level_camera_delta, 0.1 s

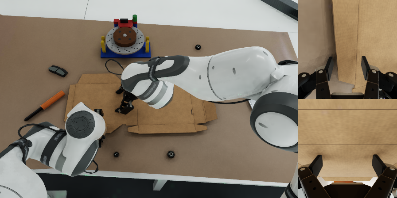R -110 830 443, -63 78 -2, 4 0 -100, 87. L -160 817 313, -3 94 33, -3 -33 94, 55. Camera 837, 3 87 49, 100 -4 0

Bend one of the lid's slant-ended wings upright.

R501521499500500499499 L500499509495500500501
